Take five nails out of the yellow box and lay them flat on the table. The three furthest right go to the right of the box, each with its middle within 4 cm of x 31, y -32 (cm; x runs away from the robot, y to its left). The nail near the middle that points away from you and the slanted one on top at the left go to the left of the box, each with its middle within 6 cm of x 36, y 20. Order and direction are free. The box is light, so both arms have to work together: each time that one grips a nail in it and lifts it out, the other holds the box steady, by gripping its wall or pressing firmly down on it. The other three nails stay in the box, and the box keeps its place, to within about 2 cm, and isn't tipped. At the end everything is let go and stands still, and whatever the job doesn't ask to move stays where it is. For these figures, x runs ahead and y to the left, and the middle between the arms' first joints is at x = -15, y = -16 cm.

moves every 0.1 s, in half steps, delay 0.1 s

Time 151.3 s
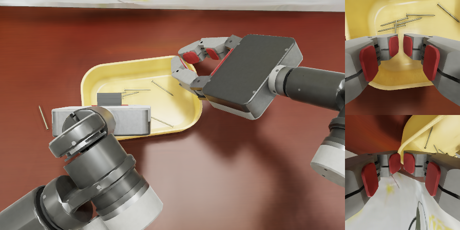C574 R510678332446571544437500422009e606606240 L477689305498594533600502500017e442615229

L500498502
L500500504
L500500504502500500500
L500498504
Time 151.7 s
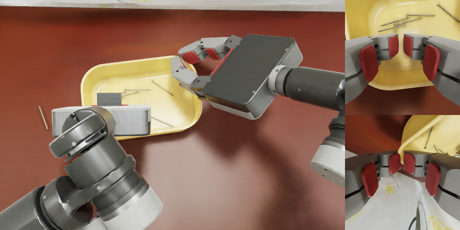C574 R510678332446571544437500422009e606606240 L477689305498594533600502500017e442615229

L500500504
L500500504
L502500504
L502500504
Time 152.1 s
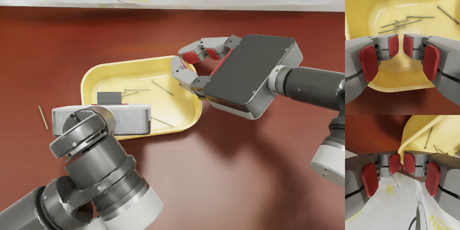C574 R510678332446571544437500422009e606606240 L477689306498594534600503500017e442615229

L500498504502500500500
L500498506
L500500504
hold
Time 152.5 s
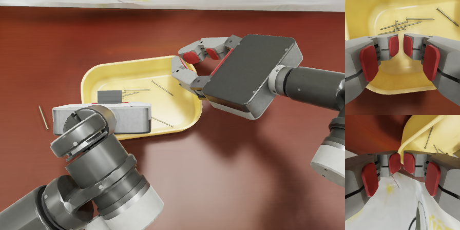C574 R510678332446571544437500422009e606606240 L477689307498594534600502500017e442615229

hold
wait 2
L500500504
L501500508
L501500508
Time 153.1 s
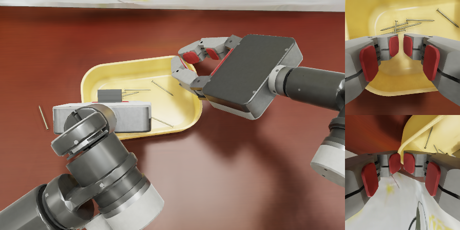C574 R510678332446571544437500422009e606606240 L477689308497594534600503500017e442614229

L500500506
L500500504496500500500
L500502502490500501500
L500502500490500501500
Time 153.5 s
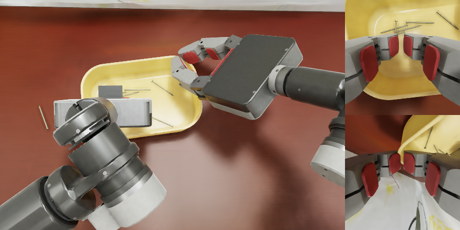C574 R510678332446571544437500422009e606606240 L477689309497595532600503500017e443611231

L500500502492498501500
L500498502
L500496500496500498500
L500496500
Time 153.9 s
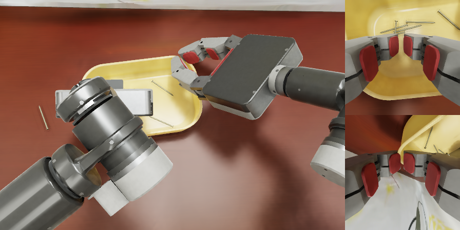C574 R510678332446571544437500422009e606606240 L477690309497596527600503500017e446606233

L500494500
L500494500
L500492500
L500486500504500502500e486496505
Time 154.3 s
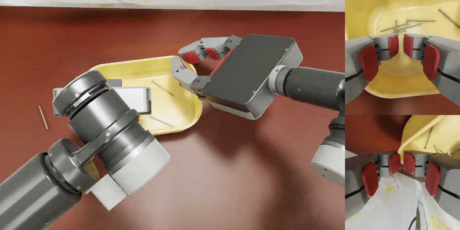C574 R510678332446571544437500422009e606606240 L477689308497597526600503501017e446604234

L500484500e482502503
L498492502
hold
hold
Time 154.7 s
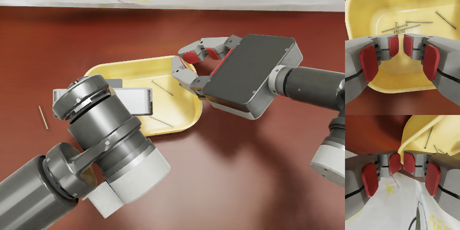C574 R510678332446571544437500422009e606606240 L477687308497596527600503501017e444604234

hold
L498498504504500500500
L499498508508500499500
L495498516514498499500
L494498523518496499500
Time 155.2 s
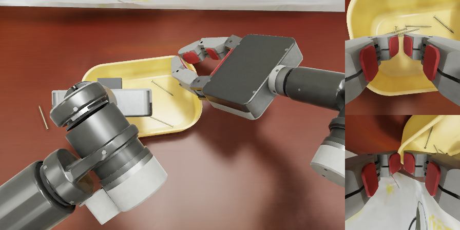C574 R510678332446571544437500422009e606606240 L477686310497595532600502501017e443607233

L494500523518496499500
L494498523520498499500
L494500525520498499500e492552469
L494504525518500499500e499550466
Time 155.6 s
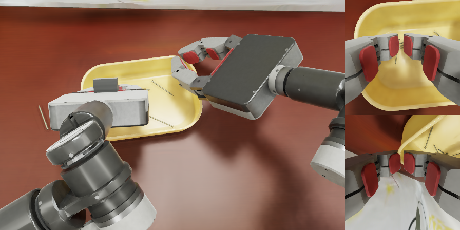C574 R510678332446571544437500422009e606606240 L476685315497590544600501504017e438614230

L496504522518500499500
L494504523520500501500
L495504514514500501500
L497504508508500501500e510524477
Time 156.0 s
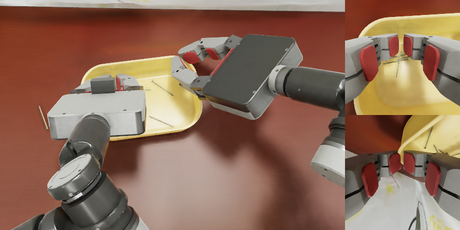C574 R510678332446571544437500422009e606606240 L474685321497581558600500504017e437624223

L498500506e515516483
hold
hold
hold
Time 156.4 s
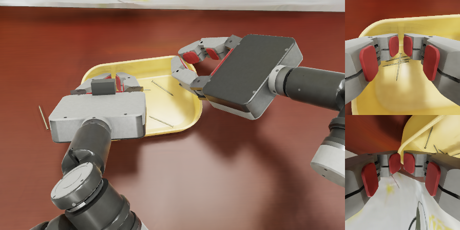C574 R510678332446571544437500422009e606606240 L474685322497579561600501504017e438627220

L498504498
L498504496
L498504496
L498502498e513510489
L498504498e517510487
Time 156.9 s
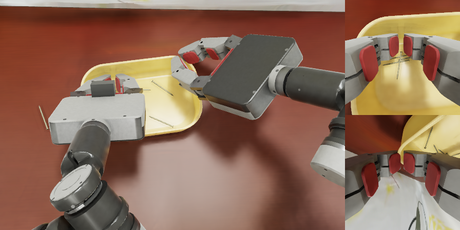C574 R510678332446571544437500422009e606606240 L474686322497579561600501504017e437628220

L502506498
L502506500
hold
L500502500
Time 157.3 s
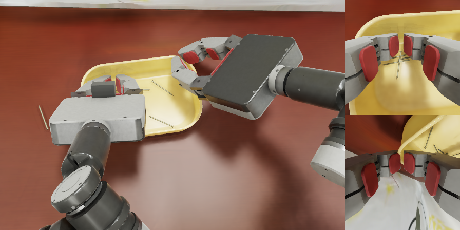C574 R510678332446571544437500422009e606606240 L474687322497579561600501503017e439629218

L500504500
L500506500e513508489
L500506498e515508489
L502506498
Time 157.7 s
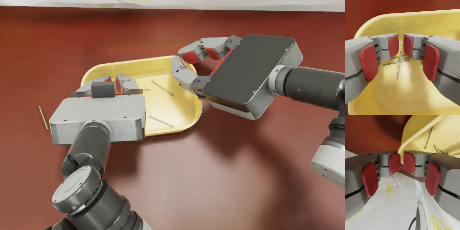C574 R510678332446571544437500422009e606606240 L474687322497579561600501503017e440630217

hold
L498504500
hold
hold
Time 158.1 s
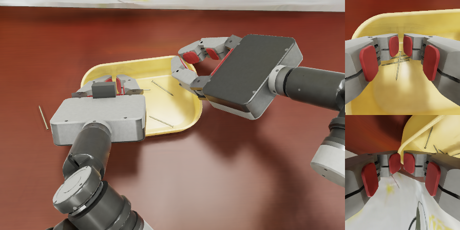C574 R510678332446571544437500422009e606606240 L474688322497579561600500504017e441630216

hold
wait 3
L502500500500500500513
L506498498500500498513
L506498498500500498506
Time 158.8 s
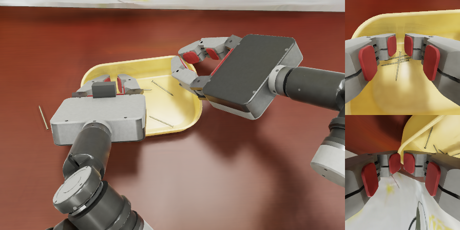C574 R510678332446571544437500422009e606606240 L474688322498579561600500503026e441630216

L504500500
hold
L504498502
L504498502
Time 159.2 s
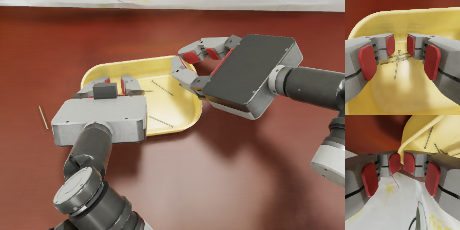C574 R510678332446571544437500422009e606606240 L475688322498579561600500503030e441631216

hold
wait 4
L500496500
L500492500
L498492500
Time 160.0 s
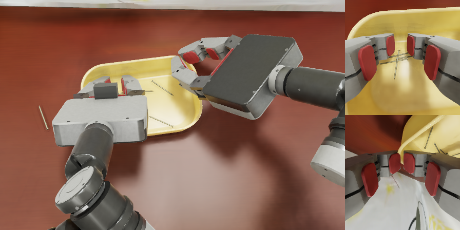C574 R510678332446571544437500422009e606606240 L475688321498580561600500504030e442630216

L496494500
L498496500
hold
hold
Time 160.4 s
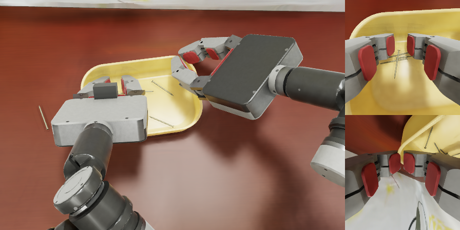C574 R510678332446571544437500422009e606606240 L475687321498580560600500504030e442630217

hold
L498500500500500502489
L496502502500500502489
L496500502
L496502502
hold
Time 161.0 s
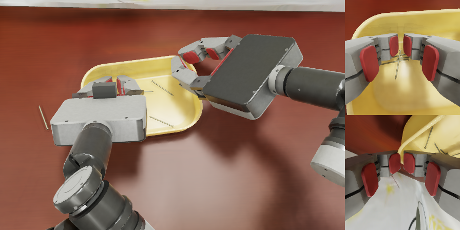C574 R510678332446571544437500422009e606606240 L475687321497580561600500504019e441630217

L498504500
L498504500
L498504500
L500504500
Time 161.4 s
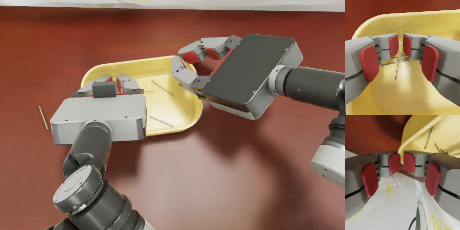C574 R510678332446571544437500422009e606606240 L475687322498579561600500504018e441630217

L500506498
L498504500
L498504500
L500504500
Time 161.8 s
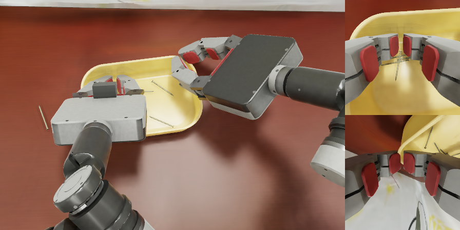C574 R510678332446571544437500422009e606606240 L474688322498579561600500503018e441630216

hold
hold
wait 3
L500498498
L500496496
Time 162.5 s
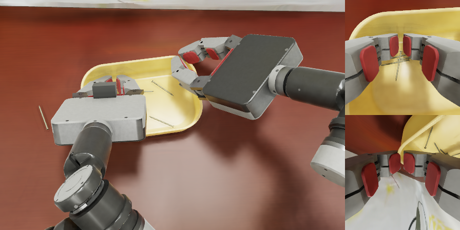C574 R510678332446571544437500422009e606606240 L474688322497579561600501504018e441630216

L500500496
L500500496
hold
L500502500
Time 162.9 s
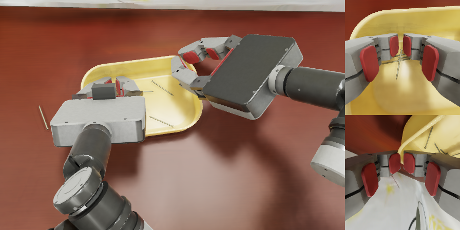C574 R510678332446571544437500422009e606606240 L474688321497579561600500504018e441631216

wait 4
L500502500500500500492
L500500500500500500492
L502500500
hold
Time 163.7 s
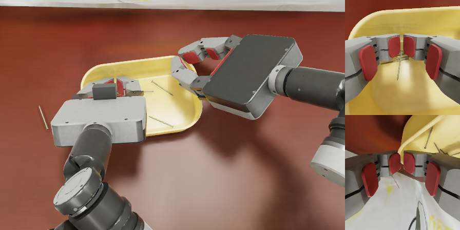C574 R510678332446571544437500422009e606606240 L474688321498579561600500504010e441631216

L500502500
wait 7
L498496500
L500492500
L500488500
L500484502
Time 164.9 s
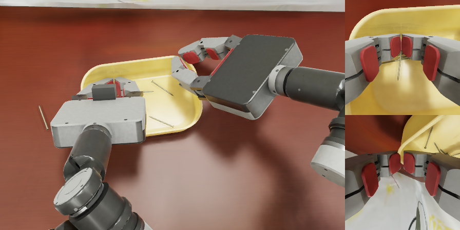C574 R510678332446571544437500422009e606606240 L474689321497580561600500504011e441631216

L500480502
L502478500
L502488500
hold
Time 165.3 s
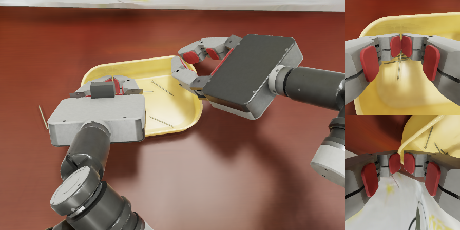C574 R510678332446571544437500422009e606606240 L474685321497580560600501504011e442630217

hold
hold
L500488500
L500476500498498500500
L502454502496498498500
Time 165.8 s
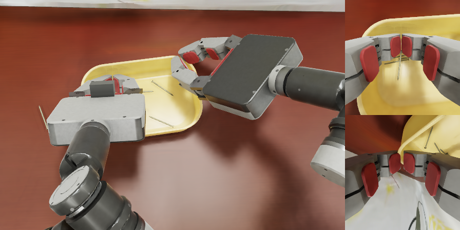C574 R510678332446571544437500422009e606606240 L474683321497580560600501504011e442628218

L504434504496498498500
L488434499496494498500
L474438496496494498500
L443460488494492500500
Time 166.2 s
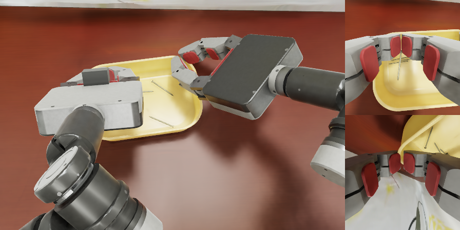C574 R510678332446571544437500422009e606606240 L473672320496582557600500507011e445622223

L416482480494490500500e455494509
L404492477494490498500e444504504
L400496475494490498500
L404504475496488498500
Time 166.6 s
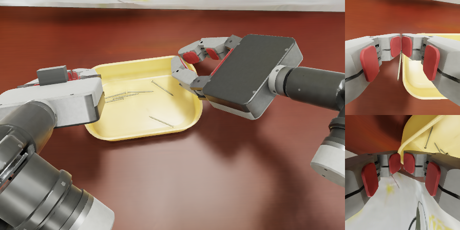C574 R510678332446571544437500422009e606606240 L454666316492585552599500514011e437620225

L404510475498486500500
L412524477496486500500
L422534480496488498500
L445550486498492498500
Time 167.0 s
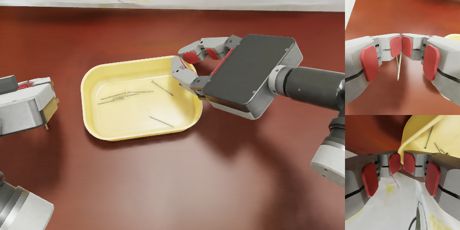C574 R510678332446571544437500422009e606606240 L434669311488586549597500524011e429624222

L465564491
L479564494
L486560497
L492542497
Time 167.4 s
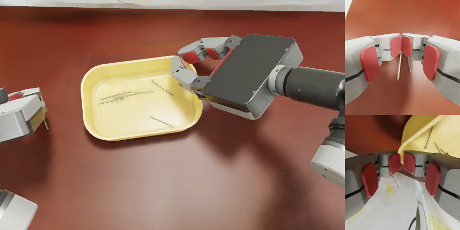C574 R510678332446571544437500422009e606606240 L428682310487586549597499526011e424630216

L496528496
L498520500
L500518498
L500508498
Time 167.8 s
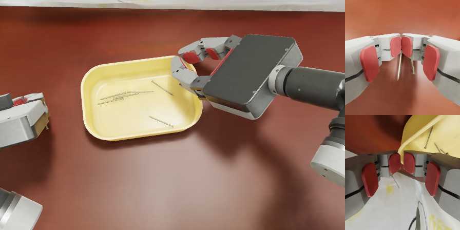C574 R510678332446571544437500422009e606606240 L427688309487587548597500526011e423632213

hold
hold
hold
L500502500500500500513
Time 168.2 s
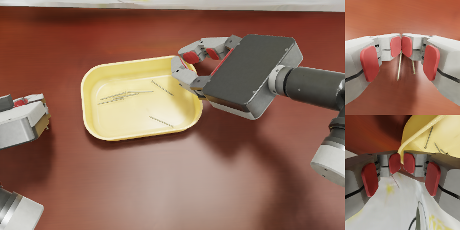C574 R510678332446571544437500422009e606606240 L427688309487587548597500526011e423633212

L500502500500500500513
hold
hold
hold
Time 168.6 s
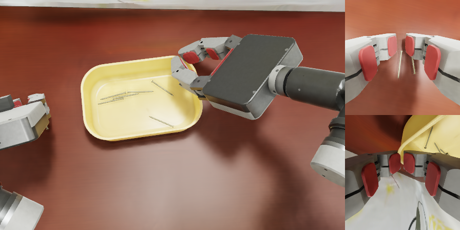C574 R510678332446571544437500422009e606606240 L427688309487587548597500526022e423633212

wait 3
L500490500
L500478500
L508458499500508500500
L516442499498514500500
L518436501498514500500
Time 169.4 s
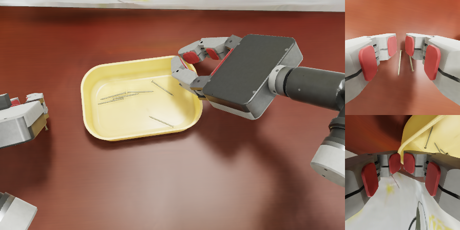C574 R510678332446571544437500422009e606606240 L428683308489587548597500522022e423630215

L520434501498516500500
L516450501498512498500
L510468501498506498500
L504486500
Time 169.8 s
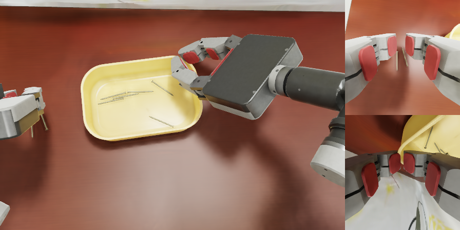C574 R510678332446571544437500422009e606606240 L432671308494588547599500513022e422624221

L502496502
hold
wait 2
L506498502500504500495
L514498501500508500495
